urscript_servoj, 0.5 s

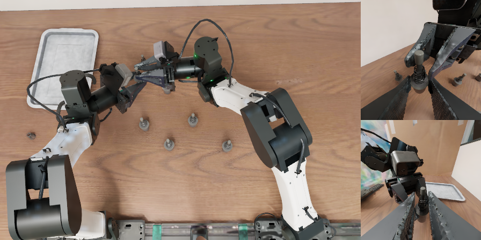R joints 30 132 84 51 -66 1, 404 149 192, -8 100 1, 100 8 2, 27. L joints 6 94 41 24 52 23, 401 161 154, 62 -73 -30, -76 -64 -1, 26. Camera 24 24 895, 33 3 -94, -1 -100 -3
servoj([0.5180, 2.3110, 1.4649, 0.8944, -1.1494, 0.0246]) # right
rq_move(182) # right
servoj([0.1027, 1.6434, 0.7233, 0.4189, 0.9120, 0.4098]) # left
rq_move(187) # left

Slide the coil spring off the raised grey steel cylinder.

servoj([0.5207, 2.3137, 1.4724, 0.8861, -1.1452, 0.0286]) # right
rq_move(241) # right
servoj([0.1027, 1.6434, 0.7233, 0.4189, 0.9091, 0.4098]) # left
rq_move(214) # left
